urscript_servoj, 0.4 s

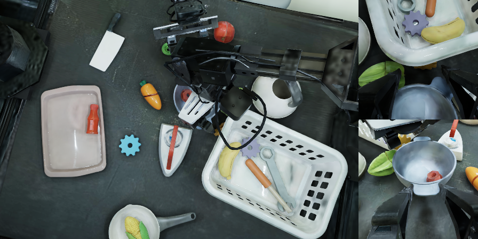R joints 33 39 3 -69 81 134, -74 -3 53, 84 40 -37, 43 -90 0, 39. L joints -4 35 -9 17 98 -162, 36 90 58, 33 52 -79, 89 -44 8, 59. Camera 171 14 753, -16 -3 -99, -23 97 1
servoj([0.5788, 0.6884, 0.0585, -1.2006, 1.4168, 2.3439]) # right
rq_move(90) # right
servoj([-0.0645, 0.6034, -0.1578, 0.2961, 1.7159, -2.8340]) # left
rq_move(4) # left

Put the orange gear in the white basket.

rq_move(116) # right
servoj([-0.0463, 0.5872, -0.0920, 0.2982, 1.6688, -2.8415]) # left
rq_move(0) # left
